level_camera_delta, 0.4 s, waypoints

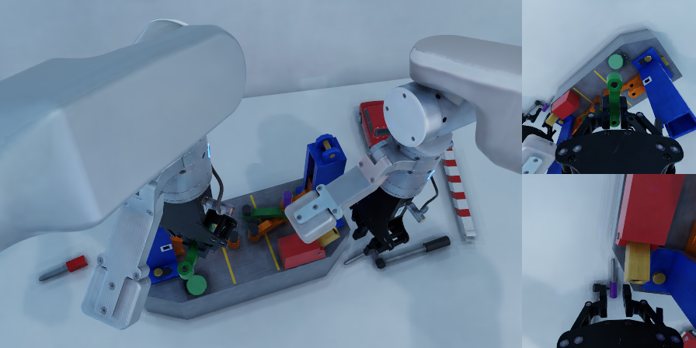R 140 676 338, -12 99 -6, -48 0 87, 18. L -68 547 269, 1 100 2, -92 1 38, 11. Camera 731, 0 84 55, 100 0 0

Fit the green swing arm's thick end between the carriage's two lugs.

R500500500500500500499 L524554554499508500489
